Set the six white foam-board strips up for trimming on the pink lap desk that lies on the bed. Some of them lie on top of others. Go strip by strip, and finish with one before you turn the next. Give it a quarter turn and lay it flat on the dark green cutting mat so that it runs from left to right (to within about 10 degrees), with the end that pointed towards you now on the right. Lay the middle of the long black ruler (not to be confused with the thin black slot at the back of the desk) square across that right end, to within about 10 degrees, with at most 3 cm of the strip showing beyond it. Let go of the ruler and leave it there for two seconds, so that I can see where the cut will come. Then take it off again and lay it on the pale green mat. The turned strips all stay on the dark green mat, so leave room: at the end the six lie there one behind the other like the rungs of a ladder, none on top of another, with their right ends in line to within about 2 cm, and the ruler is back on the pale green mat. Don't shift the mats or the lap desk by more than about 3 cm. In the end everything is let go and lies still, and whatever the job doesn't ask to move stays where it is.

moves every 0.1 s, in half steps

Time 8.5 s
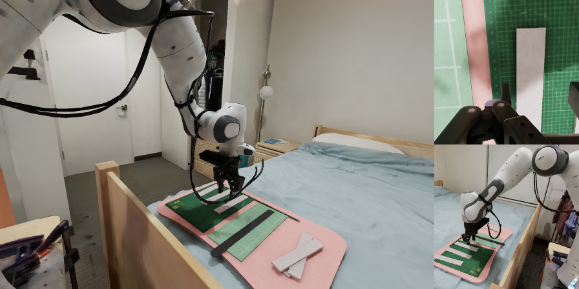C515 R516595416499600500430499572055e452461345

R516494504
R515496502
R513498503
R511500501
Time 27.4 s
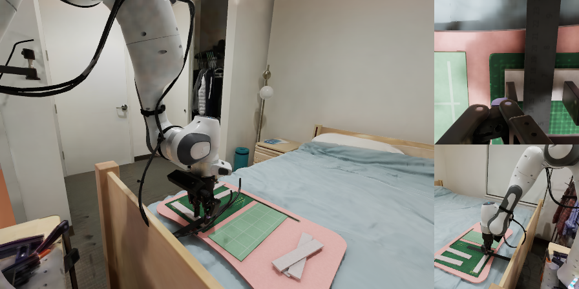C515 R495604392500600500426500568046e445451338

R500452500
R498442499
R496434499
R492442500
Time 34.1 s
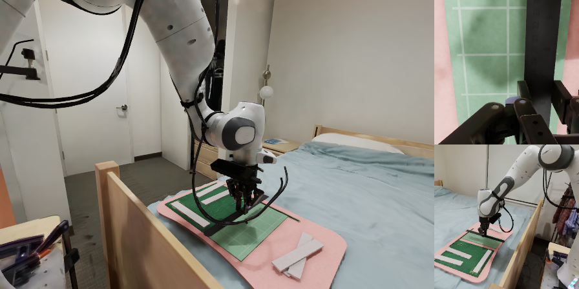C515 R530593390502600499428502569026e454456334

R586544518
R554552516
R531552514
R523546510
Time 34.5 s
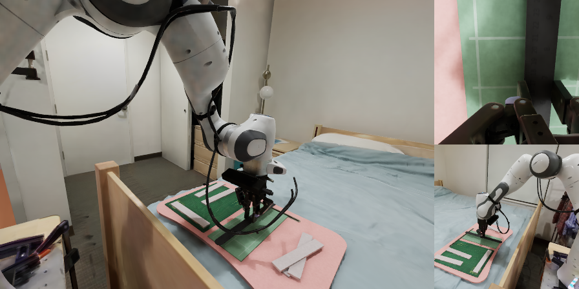C515 R536601391500600499428501569026e460464336

R523534510
R523526510
R525514510
R525504508
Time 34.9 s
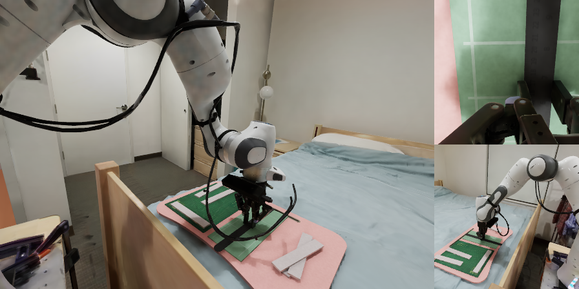C515 R536606391499600499428500570026e462467338

R525502508
R525502508
R525502508
R525502508
R520502507
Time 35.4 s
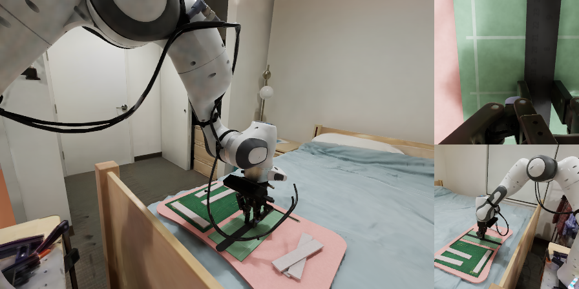C515 R537606391499600499427500569026e463468338

R516502506
R511500503
R509500504
R507500502
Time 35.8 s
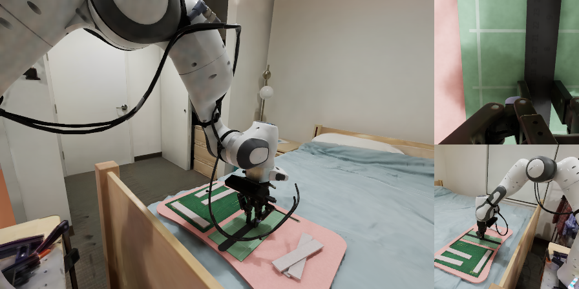C515 R538606392499600500427500568026e463468338

R504500501
hold
hold
hold
hold
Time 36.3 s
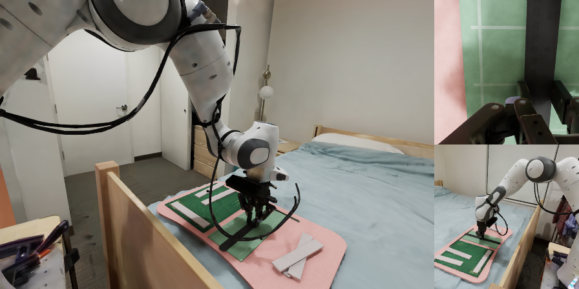C515 R539606392500600500427500568026e463469338

R500500500500502500529
R500500500500502500529
R500488500500502500529
R498478499500502500522
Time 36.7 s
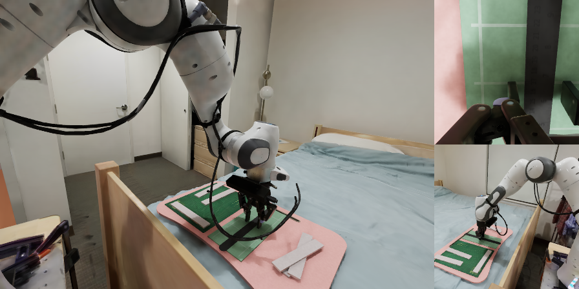C515 R540606392500600500427500568048e463469339

R493456504500502500512
R484436509
R462428535
R441426557
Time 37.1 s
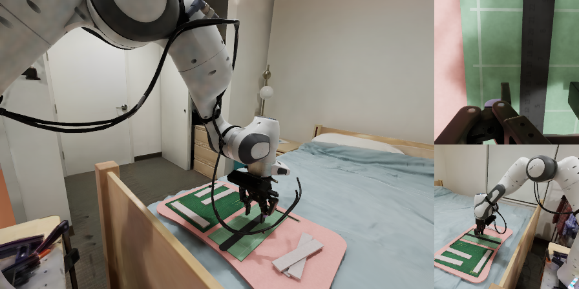C515 R540602396502600501426500568055e461467339

R416440589497504503500
R401458608495506505500
R393472618495508505500
R397480619495510503500
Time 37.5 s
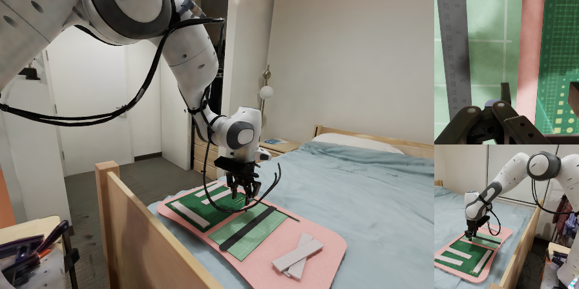C515 R528597414501600501426500567055e456466346

R405494615497510503500
R412506613497510503500
R427528596495510503500
R441542582495510503500
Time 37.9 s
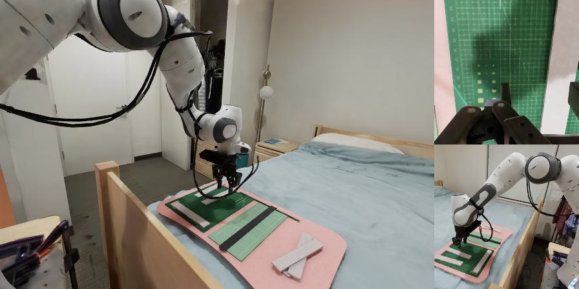C515 R514598432500600502426499568055e452469353

R464550551494510502500
R484550525496510501500
R497540505496508499500
R507528496496508499500
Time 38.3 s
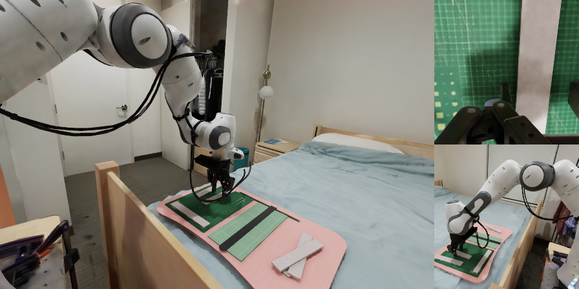C515 R510607437499600501427499568055e452475358

R507512496497506497500
R506502498497506497500
R504496499499506496500
R504494499499506496500
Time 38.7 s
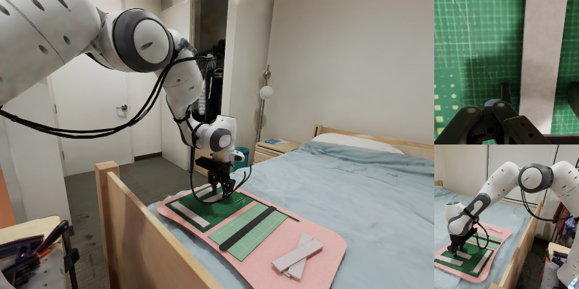C515 R511608437498600500427499569055e452476359

R503496497497506497500
R503496497497506497500
R501496498
R499496496
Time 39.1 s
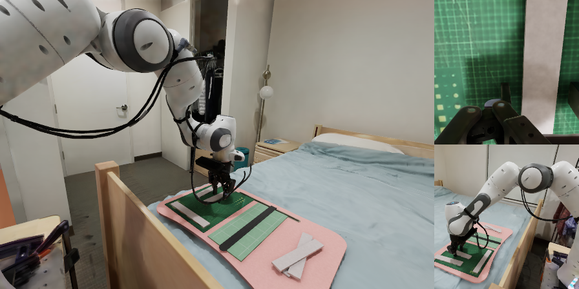C515 R511608437500600500429500570055e452476359

R498496499
R498496499
R496496499
R498496499
